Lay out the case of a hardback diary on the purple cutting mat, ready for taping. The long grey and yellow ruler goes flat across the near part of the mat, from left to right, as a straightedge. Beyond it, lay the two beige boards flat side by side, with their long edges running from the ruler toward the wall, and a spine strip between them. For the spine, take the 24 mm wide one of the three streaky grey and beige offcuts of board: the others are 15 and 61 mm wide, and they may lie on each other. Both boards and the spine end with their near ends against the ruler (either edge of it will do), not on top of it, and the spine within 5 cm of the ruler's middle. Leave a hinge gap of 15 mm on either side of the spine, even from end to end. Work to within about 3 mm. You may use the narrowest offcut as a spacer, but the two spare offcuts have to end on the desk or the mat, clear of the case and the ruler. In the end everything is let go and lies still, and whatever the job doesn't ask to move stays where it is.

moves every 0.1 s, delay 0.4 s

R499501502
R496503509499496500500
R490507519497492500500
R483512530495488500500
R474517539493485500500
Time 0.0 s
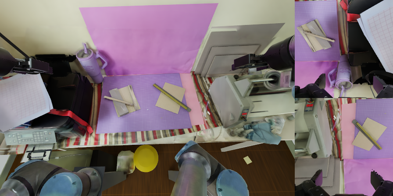C561 R589589332499587549400499501087 L406587330500586550400500499087

R464525547492482499500
R451533554491479498500
R436542557491476497500
R420550558490474497500
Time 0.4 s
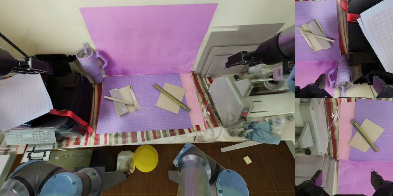C561 R584592341493590544401498488087 L406587330500586550400500499087

R404560553490473496500
R389569545490473494500
R378577532491472493500
R370583517492472492500
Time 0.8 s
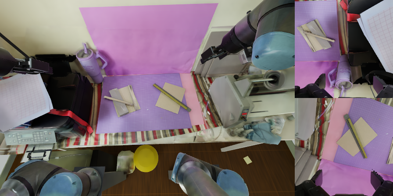C561 R563607361485594529408498460087 L406587330500586550400500499087

R415555506496482495500
R414556496496483494500
R407563486496482494500
R416557485496484494500
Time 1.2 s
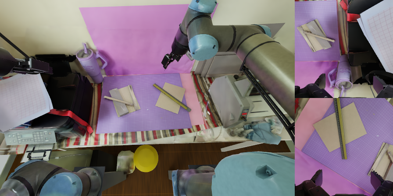C561 R520633375485598512428498431087 L406587330500586550400500499087

R426555478498485495500
R425557471498485494500
R405574457497480493500
R425561459498484494500
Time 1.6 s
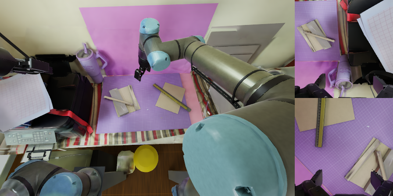C561 R487656371491599504445499417087 L406587330500586550400500499087

R446547466499488496500
R468529478500493498500
R486513490
R497503498
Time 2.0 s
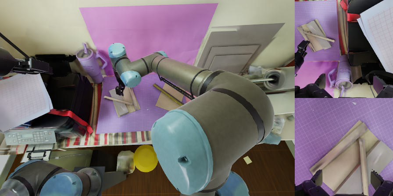C561 R460677359498600501462500407087 L406587330500586550400500499087

hold
hold
hold
hold
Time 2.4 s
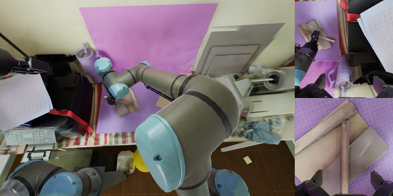C561 R452684354499600501468500405087 L406587330500586550400500499087

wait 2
R500501500500500500460
R500502500500500500460
R500503500500500500460
R500503500500500500470
R500503501500500500485
R500503501
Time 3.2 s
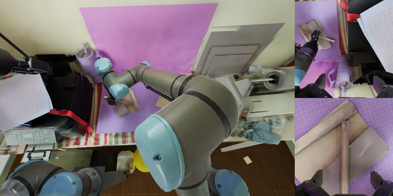C561 R452684354500600500468500405073 L406587330500586550400500499087

R500502501
R499502501
R500502500
R500503500
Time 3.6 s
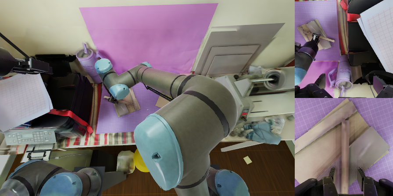C561 R452686354500600500468500405043 L406587330500586550400500499087

R500502500
R500502501
R500502501
R500502501
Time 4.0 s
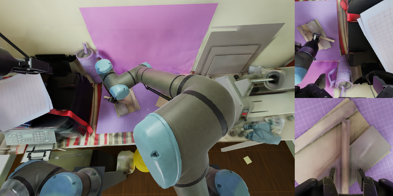C561 R452686354500600500468500405043 L406587330500586550400500499087

R500502501
R500502501
R500503501
R500503501
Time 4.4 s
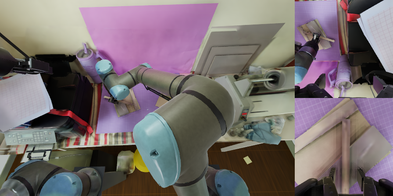C561 R452687354500600500468500405043 L406587330500586550400500499087

R500502501
R500502500
hold
R500502500
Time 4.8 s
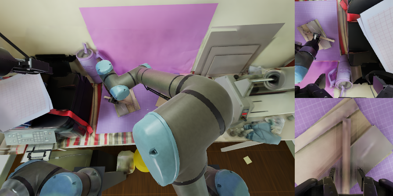C561 R452688354500600500468500405043 L406587330500586550400500499087

hold
R500502500
hold
R500502500
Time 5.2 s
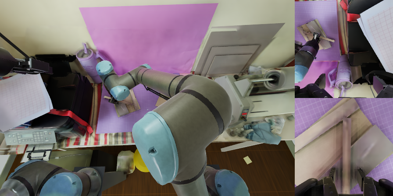C561 R452689354500600500468500405043 L406587330500586550400500499087

R500502500
R500502500
R500502500
hold
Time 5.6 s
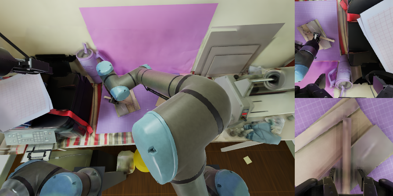C561 R452689354500600500468500405043 L406587330500586550400500499087

R500502500
R500500500
hold
R500499500
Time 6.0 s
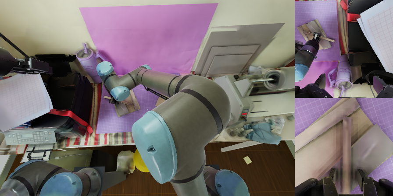C561 R452690354500600500468500405043 L406587330500586550400500499087

R500498500
R500497500
R500496500
R499496501
R499496501
R499498501
R500501500
R500503500
R500502500
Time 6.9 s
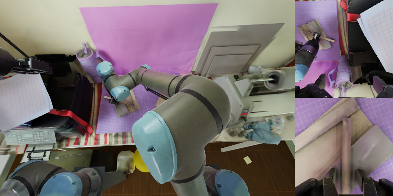C561 R452690354500600500468500405043 L406587330500586550400500499087

hold
hold
hold
hold
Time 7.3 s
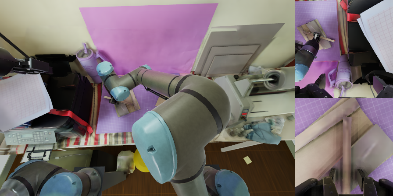C561 R452690354499600501468500405043 L406587330500586550400500499087

R500498500
R500495500
R500495500
R499496501
R499496501500500500460
R499497501500500500460
R499497501500500500460
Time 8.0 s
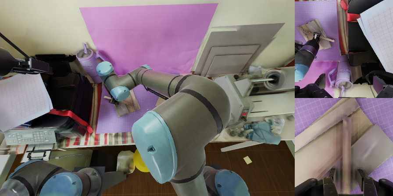C561 R452690354500600500468500405043 L406587330500586550400500499087

R499498501501500500472
R499498501501500500486
R500499500500500500486
R500499499500500500486
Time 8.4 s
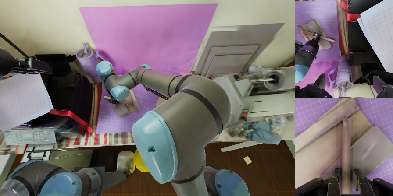C561 R452689354500600500468500405014 L406587330500586550400500499087

hold
hold
hold
hold
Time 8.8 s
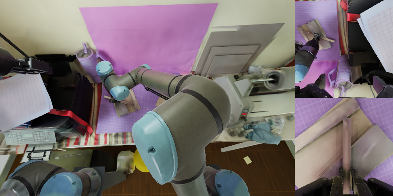C561 R452689354500600500468500405014 L406587330500586550400500499087

R500496500
R500490500
R500482500
R499477501
R499483501
R499492501
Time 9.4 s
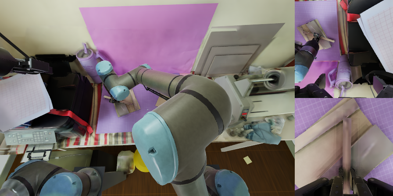C561 R452688354500600500468500405014 L406587330500586550400500499087

hold
hold
hold
R499501490500498500490
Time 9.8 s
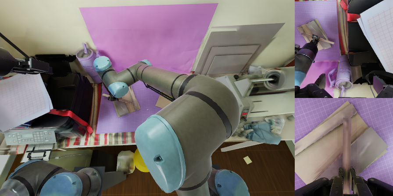C561 R452682354500600500468500405014 L406587330500586550400500499087

R499506462500492500490
R501512425500484500490
R506517397500478500490
R513518390500477500490
R518516403500479500490
R516511433499486500490
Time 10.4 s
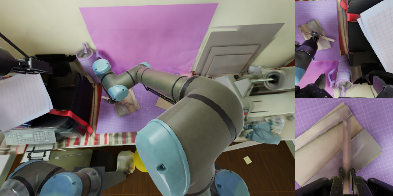C561 R452684342500600501476501403014 L406587330500586550400500499087

R509506468499493500490
R502502492
hold
hold
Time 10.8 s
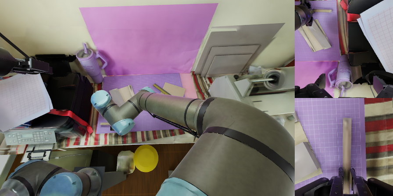C561 R456689307500600501502501400014 L406587330500586550400500499087

hold
R501502499
R501504499
R501508499
R500511500
R500511500
R500509499
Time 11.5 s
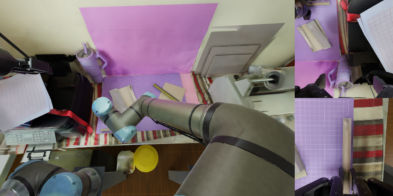C561 R457690305500600500504500400014 L406587330500586550400500499087

R501506499
R501505499
R501503499500500500524
R501503499500500500524
